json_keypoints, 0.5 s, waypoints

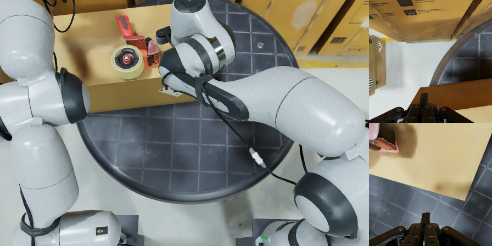R 470 28 264, 0 0 -100, 43 -91 0, 1. L 770 459 263, 14 3 -99, 0 -100 -3, 0. Camera -15 32 1179, 35 0 -94, 3 -100 1
{"right": {"points": [469.4, 28.1, 384.0, 465.4, 37.7, 264.0, 474.3, 18.8, 264.0]}, "left": {"points": [753.4, 455.4, 381.6, 770.2, 448.6, 262.6, 770.1, 468.6, 263.1]}}

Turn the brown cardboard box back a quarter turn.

{"right": {"points": [486.4, 33.8, 329.2, 482.1, 43.5, 209.2, 491.0, 24.6, 209.2]}, "left": {"points": [742.1, 458.1, 324.0, 752.6, 450.5, 204.3, 752.5, 470.7, 204.7]}}
